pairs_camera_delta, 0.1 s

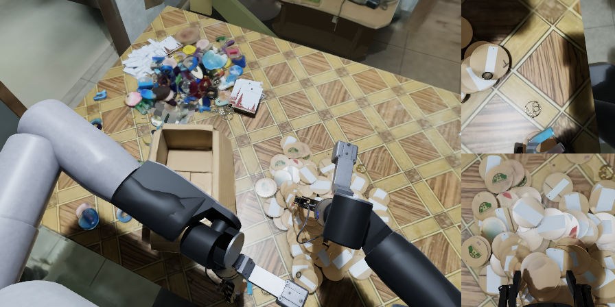R 204 127 728, 7 10 99, 94 32 -10, 62. L 24 293 685, 19 57 80, -48 76 -43, 61. Camera 762, 0 -48 -88

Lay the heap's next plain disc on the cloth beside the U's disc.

R: position x=+0 y=+1 z=+2 grip=+1 | L: position x=+0 y=-2 z=+0 rotation rx=+0.2 ry=-0.1 rz=+0.0 grip=+1
